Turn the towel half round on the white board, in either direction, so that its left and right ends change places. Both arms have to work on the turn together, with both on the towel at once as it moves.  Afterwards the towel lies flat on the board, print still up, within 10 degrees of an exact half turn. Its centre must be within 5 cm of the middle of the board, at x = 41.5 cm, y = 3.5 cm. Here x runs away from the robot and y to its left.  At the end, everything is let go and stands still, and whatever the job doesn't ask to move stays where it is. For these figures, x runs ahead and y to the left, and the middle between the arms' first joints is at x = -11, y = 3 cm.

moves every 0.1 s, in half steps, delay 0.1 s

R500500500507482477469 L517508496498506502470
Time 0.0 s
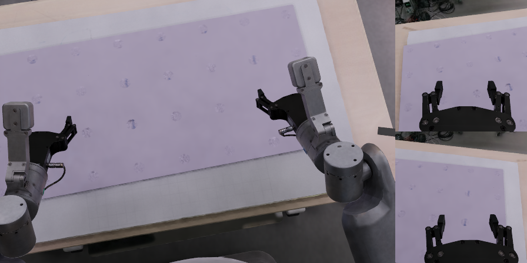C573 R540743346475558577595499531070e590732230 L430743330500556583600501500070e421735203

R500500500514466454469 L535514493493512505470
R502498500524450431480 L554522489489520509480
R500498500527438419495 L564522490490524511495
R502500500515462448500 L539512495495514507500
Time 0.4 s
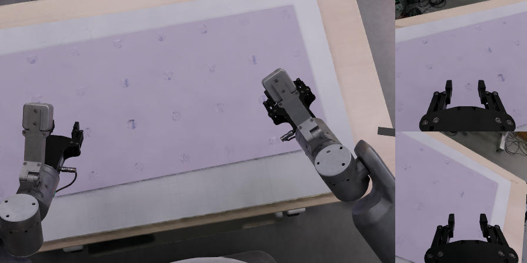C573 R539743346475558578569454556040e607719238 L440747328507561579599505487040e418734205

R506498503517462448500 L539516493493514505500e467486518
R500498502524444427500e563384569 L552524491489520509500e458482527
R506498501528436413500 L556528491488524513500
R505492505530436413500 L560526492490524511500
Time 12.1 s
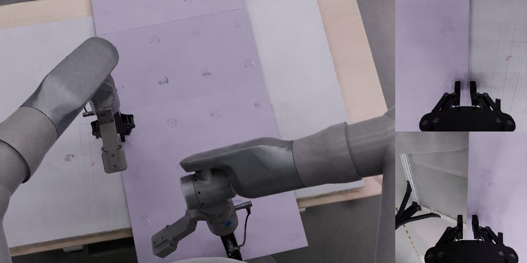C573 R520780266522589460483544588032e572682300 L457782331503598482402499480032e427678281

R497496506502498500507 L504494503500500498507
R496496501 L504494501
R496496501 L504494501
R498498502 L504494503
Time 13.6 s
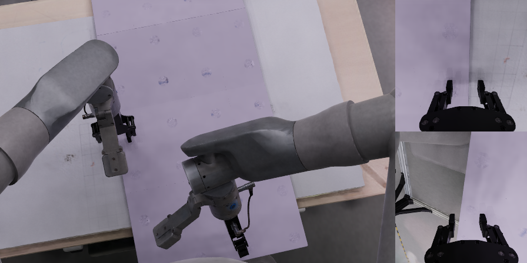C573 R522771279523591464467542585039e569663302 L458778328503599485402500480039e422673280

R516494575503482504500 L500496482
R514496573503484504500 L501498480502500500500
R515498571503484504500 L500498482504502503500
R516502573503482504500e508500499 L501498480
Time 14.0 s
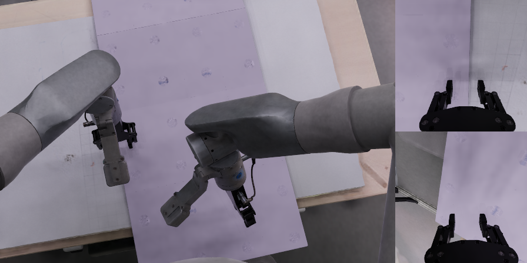C573 R524770292523592468455539581039e568658302 L459778325502599487402500480039e418671279

R515504569503484504500e510506499 L503498480504500501500
R512506564501486506500 L500500482
R515508569501482506500 L501500480502500500500
R517508567503482504500 L500500482504500501500
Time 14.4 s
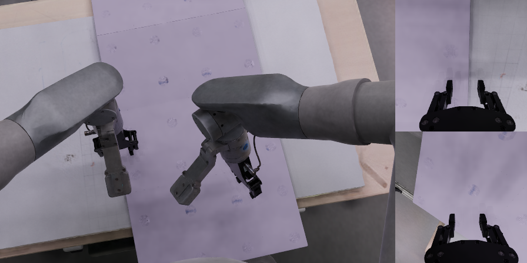C573 R527771308523594474442535573039e568658302 L460777321502599489402500480039e415669278

R515508565503482504500 L501502480
R515508567501480506500 L501502480504500501500
R515510565501480506500e508520501 L502502482
R517512565503480506500e508524501 L503500480504502503500
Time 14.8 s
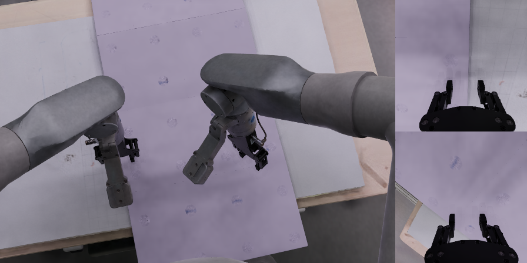C573 R530772321522595479430531565039e568659302 L460778317502600491402500479039e412668276

R514512564503478508500 L501500480
R514510562503480506500 L501502480504500501500
R514512562503478506500 L501502480
R515516567503474508500 L503502476504500501500
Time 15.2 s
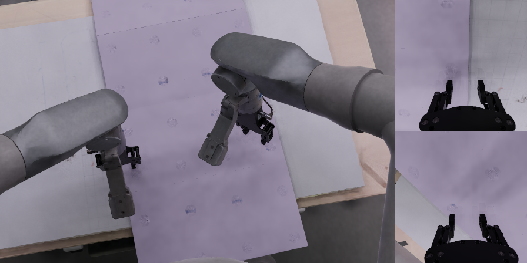C573 R532774334519597484418525552039e568663303 L461778313501600494402500480039e410667275

R515514556501478506500 L500502482
R515514554501476506500 L501502478506502501500
R514516562503470510500e500536500 L503502478508500503500
R512512544503482506500e506530499 L503502480
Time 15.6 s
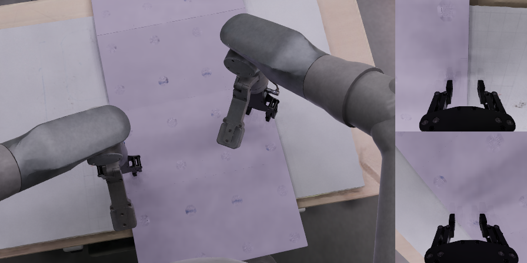C573 R535776347516598490408519534039e566667303 L462778309500600499402500480039e408667274

R507512537501482508500 L501502480504502501500e485508492
R508512545503472510500 L501502480508500501500e483508490
R509510536503482506500 L503504478
R509510525501482504500 L503504480504500503500
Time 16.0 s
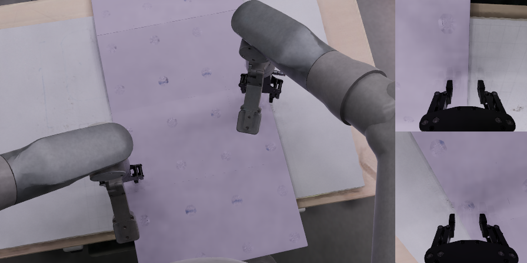C573 R536777355511599493403512521039e566671303 L463778306500600502402501480039e406667272

R506510527501478506500 L501506480506500503500
R509510525501482506500e502526498 L501506478
R506508515502490502500e506522497 L500504486502500500500
R499510508501490506500 L502504488504500501500
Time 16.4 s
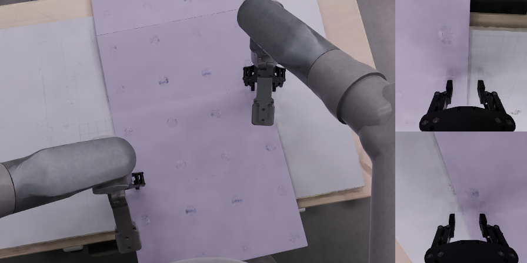C573 R537778360508600496401509508039e565674302 L463779304499600506402500480039e405667272

R503508510501484506500 L502504488504502501500
R508506513501484504500 L500504486504502501500
R506506513501484504500 L500504488504500503500
R505506507499490504500 L501504490
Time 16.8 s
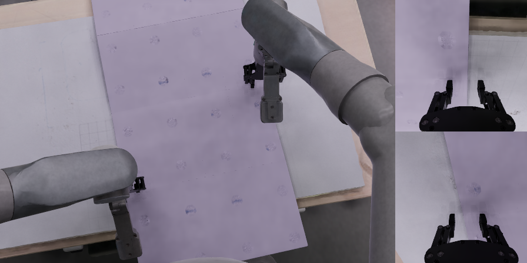C573 R537779363504600498400504494039e566676302 L463779302498600509402500480039e404668271

R503508506501482506500 L501504492506500501500e493514495
R503508510503470508500 L501504490510500501500e489516492
R506506503501482506500 L502504488
R506504499 L501502492
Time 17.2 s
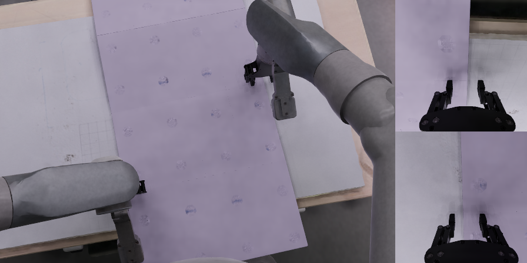C573 R537780365499600500402499481039e566676302 L464779301498599514402500480039e403669271

R504502499
hold
hold
hold
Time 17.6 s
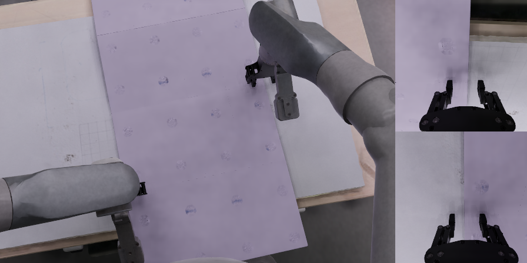C573 R538780365499600500402499481039e567676302 L463779300497599514402500480039e403669270

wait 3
R500508500500498498500 L498506500
R500512502 L498512500
R498512498 L498512500
R501512496500498500500 L498512500500498502500
R500516498 L500514500
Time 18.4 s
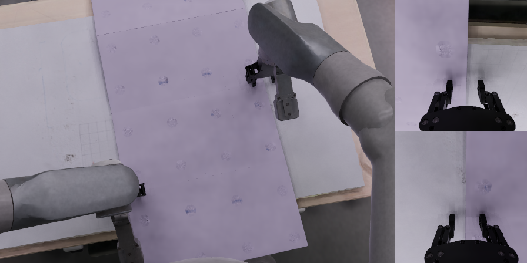C573 R538782366500600501402500479039e566677302 L463782300497599514402500479039e403670271

R499514496 L500512500
R499508496498500500461 L498506500498500500461
R498506498498500500461 L500504500500500500461
R499508496498500500474 L498506500500500500474
